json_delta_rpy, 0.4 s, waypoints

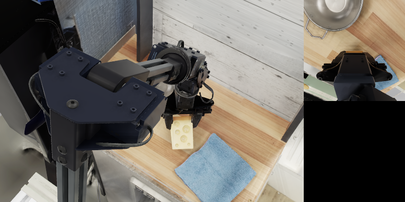R 290 22 37, -9 -3 -100, 62 -79 -3, 36. Camera -12 -130 632, 44 31 -84, 58 -81 0

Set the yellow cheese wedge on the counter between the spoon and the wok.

{"arm": {"position": {"x": -26.8, "y": 54.6, "z": 40.0}, "rotation": {"roll": 0.2, "pitch": -2.4, "yaw": 42.9}, "grip": 0.00}}
